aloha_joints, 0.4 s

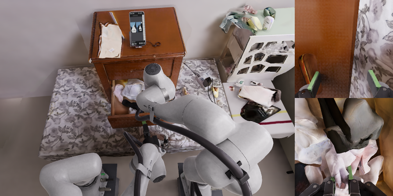R joints 0 -13 33 -140 4 134 39, 413 -60 239, 11 -2 -99, -13 -99 1, 24. L joints 14 -62 -107 -157 17 154 -31, 278 -4 131, 91 22 -35, -34 -8 -94, 91. Camera -104 -31 1187, 48 1 -87, -1 -100 -1
[0.245, -1.079, -1.864, -2.739, 0.305, 2.689, -0.533, 1.00, -0.006, -0.220, 0.574, -2.439, 0.062, 2.337, 0.685, 0.26]

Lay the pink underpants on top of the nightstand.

[0.257, -1.034, -1.906, -2.728, 0.282, 2.695, -0.542, 1.00, 0.012, -0.278, 0.555, -2.448, 0.110, 2.291, 0.641, 0.00]
